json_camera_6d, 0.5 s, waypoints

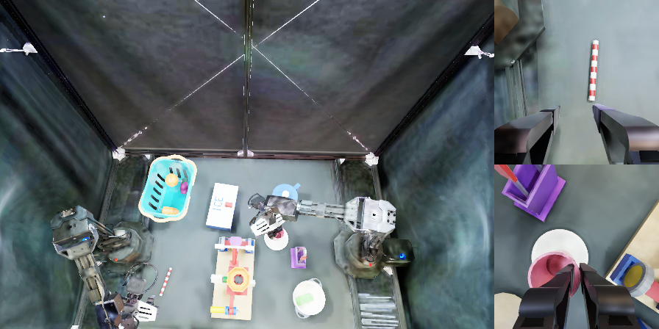R 98 273 1147, 10 65 75, -86 43 -26, 4. L -355 470 1060, 9 -1 100, 98 16 -9, 33. Camera 1247, 2 -44 -90
{"right": {"position": [0.098, 0.273, 1.147], "rotation": [0.492, 0.624, -0.607, -0.865, 0.430, -0.259], "gripper": 0.004}, "left": {"position": [-0.355, 0.470, 1.060], "rotation": [0.155, -0.988, -0.024, 0.983, 0.157, -0.091], "gripper": 0.033}}

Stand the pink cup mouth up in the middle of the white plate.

{"right": {"position": [0.101, 0.275, 1.152], "rotation": [0.479, 0.617, -0.625, -0.869, 0.431, -0.241], "gripper": 0.000}, "left": {"position": [-0.368, 0.479, 1.071], "rotation": [0.229, -0.963, -0.139, 0.967, 0.242, -0.084], "gripper": 0.033}}
